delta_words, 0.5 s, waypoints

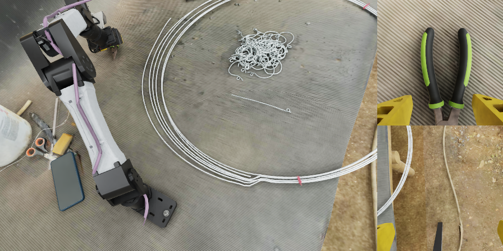R 414 262 26, 22 89 40, 87 0 -50, 94. L -447 544 672, -9 86 51, 98 -1 20, 55. Camera 568, -21 87 44, 97 24 0

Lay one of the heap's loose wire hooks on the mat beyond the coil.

L right 4 up 41 near 3 tipaway 0 open 1
